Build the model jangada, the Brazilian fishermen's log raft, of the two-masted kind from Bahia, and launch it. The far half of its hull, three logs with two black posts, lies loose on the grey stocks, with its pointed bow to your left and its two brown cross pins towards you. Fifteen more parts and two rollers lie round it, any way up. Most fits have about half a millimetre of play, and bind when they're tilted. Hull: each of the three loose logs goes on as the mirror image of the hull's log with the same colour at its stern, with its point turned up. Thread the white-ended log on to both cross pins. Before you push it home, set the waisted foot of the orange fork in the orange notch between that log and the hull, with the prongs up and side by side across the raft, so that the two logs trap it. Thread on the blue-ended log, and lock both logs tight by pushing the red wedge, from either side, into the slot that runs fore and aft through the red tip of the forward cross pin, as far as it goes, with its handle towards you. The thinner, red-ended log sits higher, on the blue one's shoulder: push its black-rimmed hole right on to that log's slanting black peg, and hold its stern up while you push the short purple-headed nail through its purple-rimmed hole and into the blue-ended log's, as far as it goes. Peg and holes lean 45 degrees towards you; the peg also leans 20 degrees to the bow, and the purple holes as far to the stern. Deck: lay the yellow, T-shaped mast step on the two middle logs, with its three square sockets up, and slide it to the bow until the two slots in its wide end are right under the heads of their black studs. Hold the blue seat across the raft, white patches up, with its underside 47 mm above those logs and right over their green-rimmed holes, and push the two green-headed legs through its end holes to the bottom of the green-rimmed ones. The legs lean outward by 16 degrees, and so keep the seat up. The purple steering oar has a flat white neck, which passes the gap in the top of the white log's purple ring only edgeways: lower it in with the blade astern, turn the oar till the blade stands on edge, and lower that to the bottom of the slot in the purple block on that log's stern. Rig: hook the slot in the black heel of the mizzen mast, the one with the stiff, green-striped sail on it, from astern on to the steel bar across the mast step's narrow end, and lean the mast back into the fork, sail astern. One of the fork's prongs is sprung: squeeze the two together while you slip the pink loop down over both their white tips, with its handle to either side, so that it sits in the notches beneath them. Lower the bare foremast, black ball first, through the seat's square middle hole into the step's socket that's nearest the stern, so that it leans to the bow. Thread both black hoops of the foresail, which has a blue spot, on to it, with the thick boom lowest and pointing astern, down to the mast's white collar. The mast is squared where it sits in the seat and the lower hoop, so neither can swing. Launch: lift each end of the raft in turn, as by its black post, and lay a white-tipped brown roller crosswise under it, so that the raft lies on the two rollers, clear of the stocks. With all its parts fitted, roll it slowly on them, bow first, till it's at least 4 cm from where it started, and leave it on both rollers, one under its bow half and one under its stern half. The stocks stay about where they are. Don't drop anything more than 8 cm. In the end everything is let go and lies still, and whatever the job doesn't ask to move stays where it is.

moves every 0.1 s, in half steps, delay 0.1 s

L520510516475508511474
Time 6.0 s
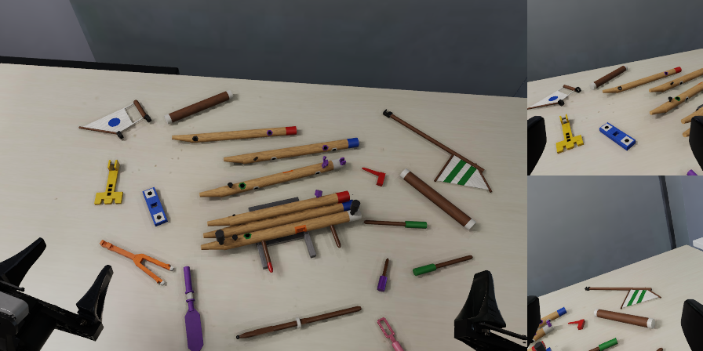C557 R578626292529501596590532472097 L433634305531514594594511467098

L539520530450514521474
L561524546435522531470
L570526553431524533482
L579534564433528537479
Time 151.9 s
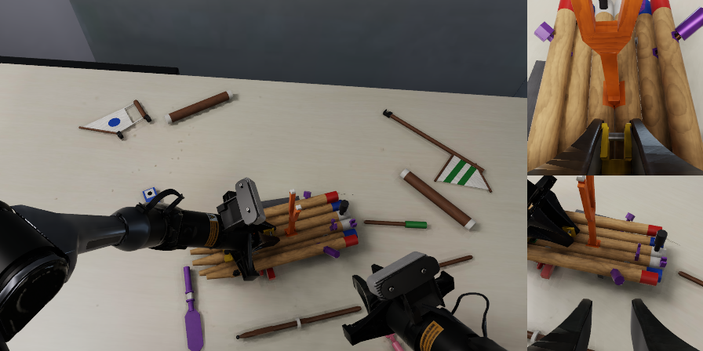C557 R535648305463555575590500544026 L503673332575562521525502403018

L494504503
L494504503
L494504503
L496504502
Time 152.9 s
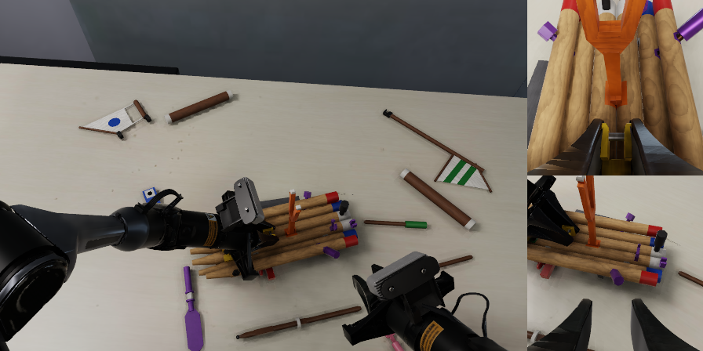C557 R535648305463555575590500544026 L503673332576562521526501403018

L496506498498498502490
L492508499
L494508499
L494506499
L494506497
L494508497
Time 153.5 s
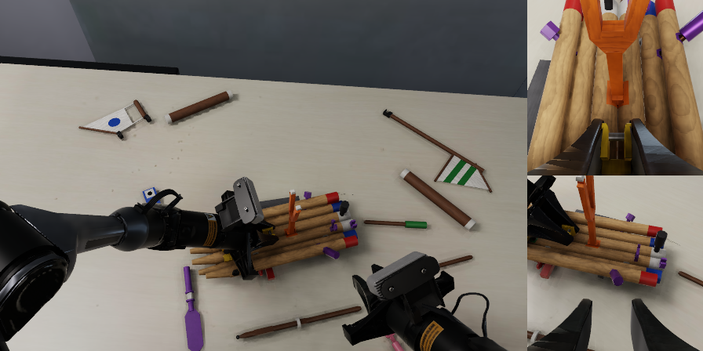C557 R535648305463555575590500544026 L503673333576562522526501404018

L496508496
L496506496
L496506496
L496506498
L498504498
hold
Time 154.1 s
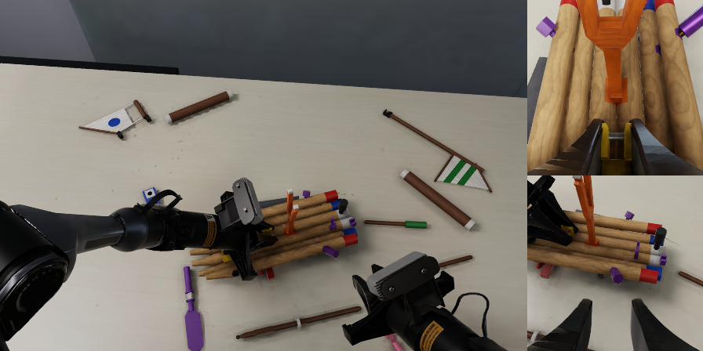C557 R535648305463555575590500544026 L502673332575562522527501404018

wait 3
L498502498500500502515
L500502498500500502515
L500500500500500502512
hold
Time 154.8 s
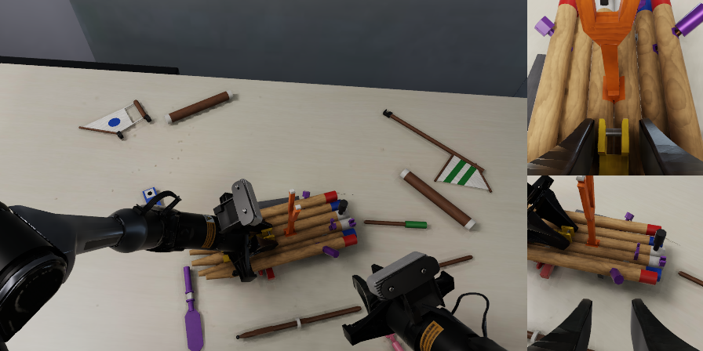C557 R535648305463555575590500544026 L502673332575563521527501404031

L504498502
L504498502
L504498502
L506498501
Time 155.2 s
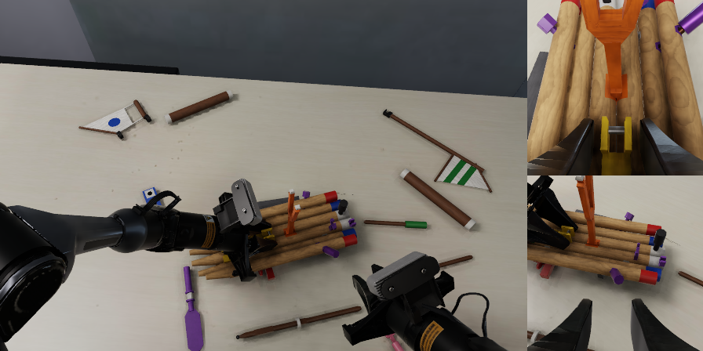C557 R535648305463555575590500544026 L502674332575563522527501404031

L504498502
L504498500
L504498502
L504498500
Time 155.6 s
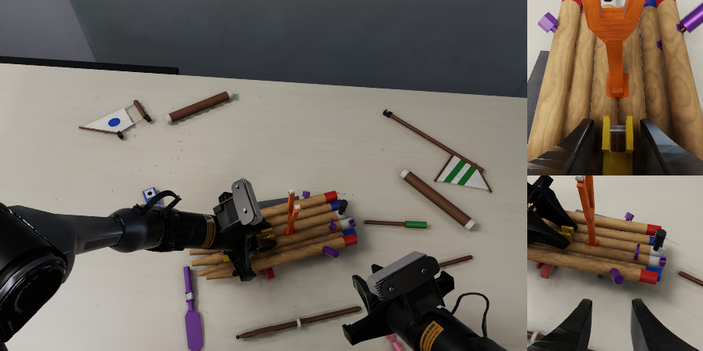C557 R535648305463555575590500544026 L501674332574564522527502404031

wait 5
R527514513484528504508 L502490498500504498500
R555526525471556507508 L499482494502504496500
R574532535465578508505 L475458486502504496500
R584538534462586506500 L451436477504504496500
R582536532460586504500 L417406470505496491500
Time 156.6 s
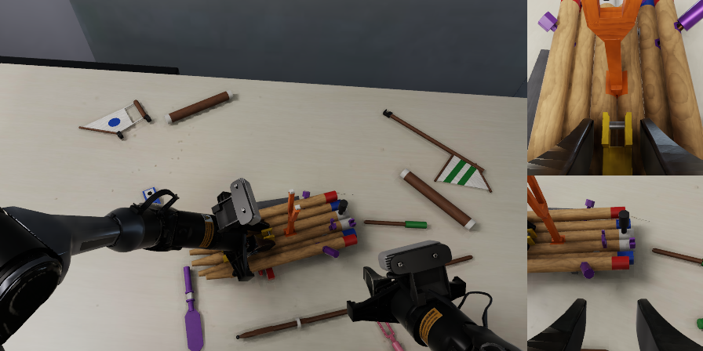C557 R545652309487566574599509509034 L498671331573564522526502404031

R577532528460582502500 L398390466507490487500
R571532523454582507500 L376402464505482489506
R566532517453580511500 L365422461501476492506
R562532514453578517500 L395482470492482501500
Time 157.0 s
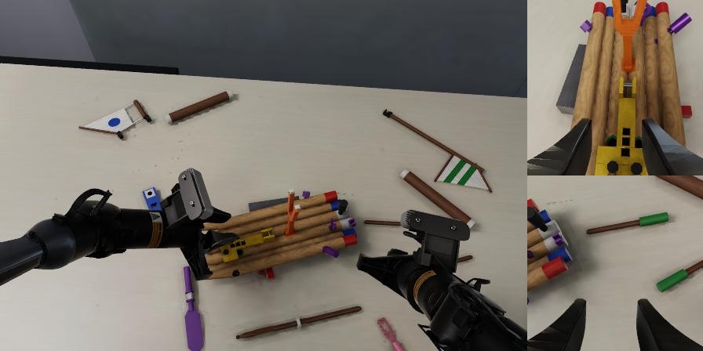C557 R555657314512580559594510468034 L481657328573561530535505406035

R557528510456578521500 L432530481486488505500
R553528509456576526500 L469534487488496503500
R549526509457574530500 L487518489
R547526507459572536500 L497502492
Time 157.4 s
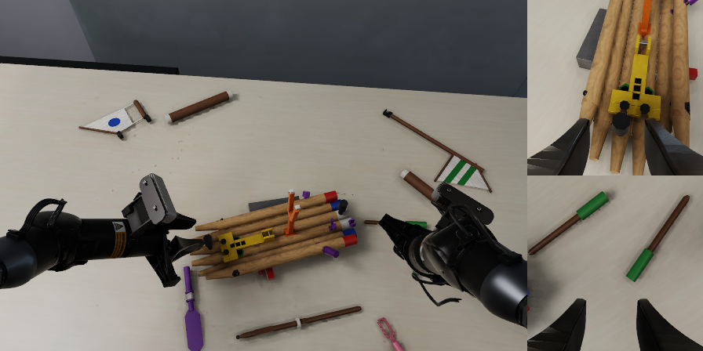C557 R564661317520593531570509429034 L470659326569565533542501409037

R543524506460570542500 L501496492
R537542504466562542500 L501496492
R528558503472552539500 L501496492
R516548498481532526500 L501496492
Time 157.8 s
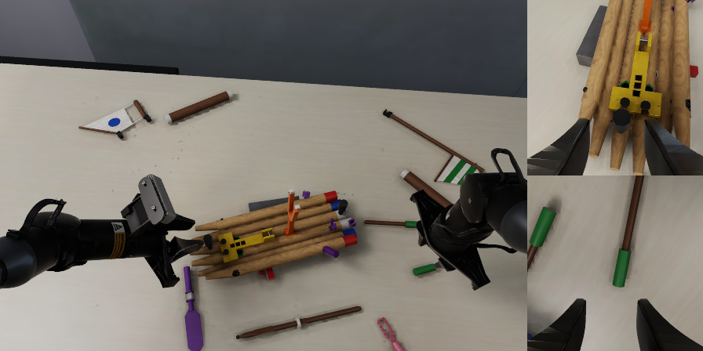C557 R571667319503600505532503405034 L470659326569565532542500409037

R506526495489514513500 L502496496
R502508498496504504500 L500496498
R502502498
R504502498
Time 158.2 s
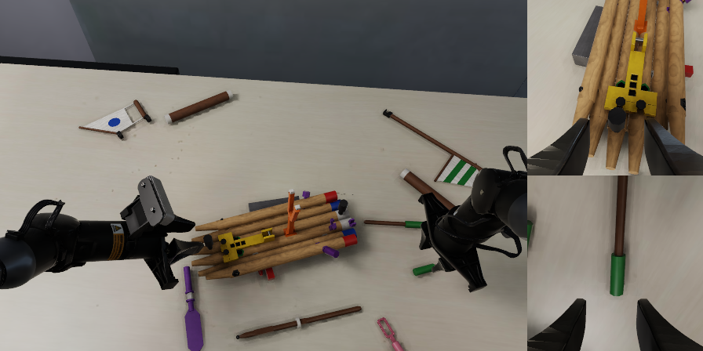C557 R572670319498600502527502404034 L470659325570564531541499409037

R504504498
R502504496
R502502496
hold
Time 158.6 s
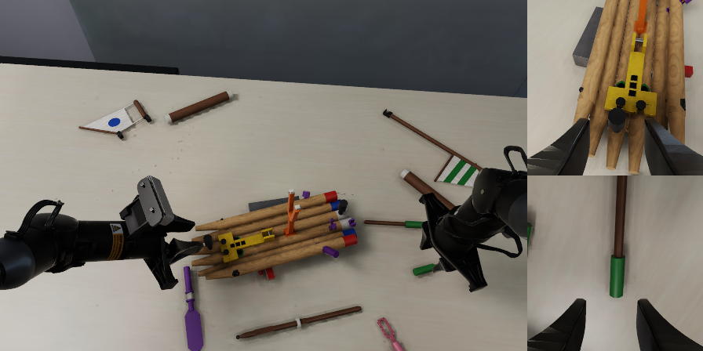C557 R572671319498600501526502404034 L470659325570564532541500409037

hold
hold
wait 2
L510516503
L519528506502500502500
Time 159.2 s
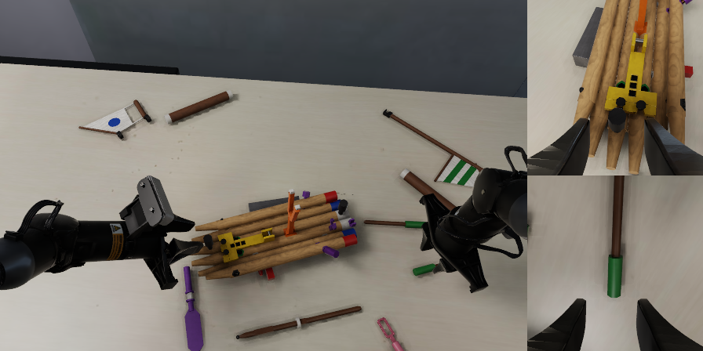C557 R572671319498600501526501404034 L470659325570564532541500409037

L517528508
L513532511
L511534511
L511534509
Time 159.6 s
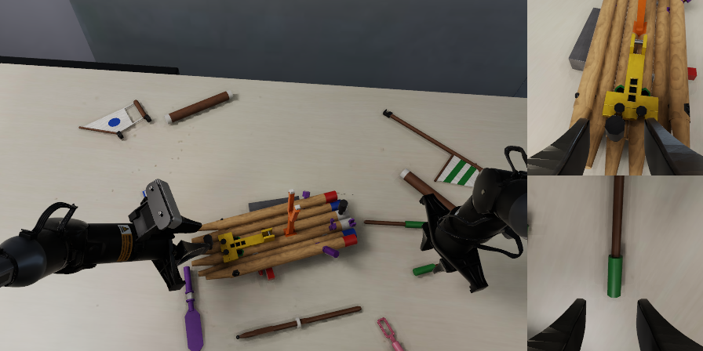C557 R572671319498600501526501404034 L473663326571563532540501409037

L507528507
L505524506
L505524506
L507526505
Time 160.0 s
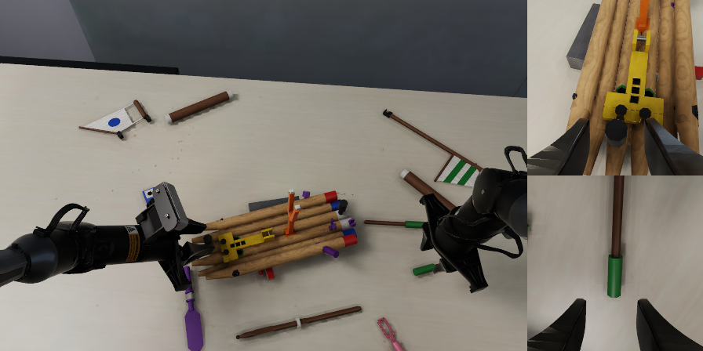C557 R572671319498600501526501404034 L474665327571563532541502409037

L507526505
L507526505496498500500
L505522506
L504516502
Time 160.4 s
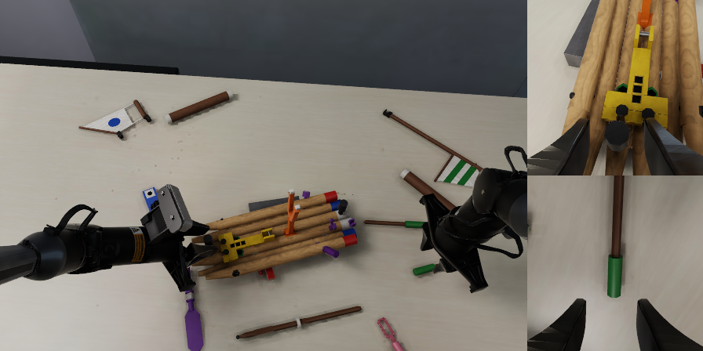C557 R572671319498600501526501404034 L475669328570563532541501409037

L504508500
L504506500
L504506500
L504506500
L504506500
